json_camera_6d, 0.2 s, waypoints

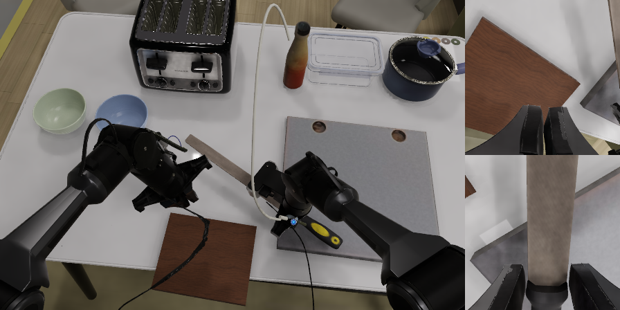R 132 123 841, 5 41 91, 59 -75 30, 30. L -87 83 755, 32 44 84, 85 -53 -4, 0. Camera 866, 0 -49 -87
{"right": {"position": [0.132, 0.123, 0.841], "rotation": [-0.803, -0.526, 0.281, 0.594, -0.747, 0.298], "gripper": 0.030}, "left": {"position": [-0.087, 0.083, 0.755], "rotation": [-0.431, -0.721, 0.543, 0.845, -0.533, -0.037], "gripper": 0.000}}

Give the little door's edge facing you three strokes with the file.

{"right": {"position": [0.136, 0.111, 0.839], "rotation": [-0.541, -0.761, 0.359, 0.841, -0.503, 0.199], "gripper": 0.000}, "left": {"position": [-0.065, 0.059, 0.753], "rotation": [-0.410, -0.777, 0.477, 0.827, -0.537, -0.164], "gripper": 0.000}}
